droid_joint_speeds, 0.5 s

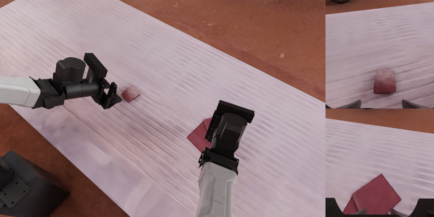R joints 15 119 79 8 0 0, 538 -162 56, 81 22 -54, 26 -97 1, 43. L joints -9 97 46 19 4 3, 430 227 53, 82 -21 -53, -24 -97 1, 74. Camera 183 -193 698, 41 32 -86, 62 -79 0

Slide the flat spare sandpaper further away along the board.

[0.00, 0.07, 0.08, -0.01, 0.00, 0.00, 0.41, 0.00, 0.11, 0.08, 0.04, 0.03, 0.01, 0.00]
